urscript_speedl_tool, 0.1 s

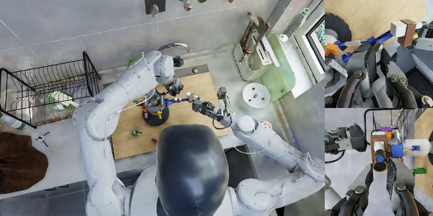R 140 1019 374, -87 2 49, 0 100 -3, 19. L 61 979 414, 36 93 -3, 88 -35 -31, 0. Camera 1243, -1 95 32, 100 1 0

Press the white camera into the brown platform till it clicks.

speedl(in_tool([0.000, 0.000, 0.000, 0.00, 0.00, 0.00]), a=5) # right
rq_move(255) # right
speedl(in_tool([0.000, 0.000, 0.000, 0.00, 0.00, 0.00]), a=5) # left
rq_move(255) # left
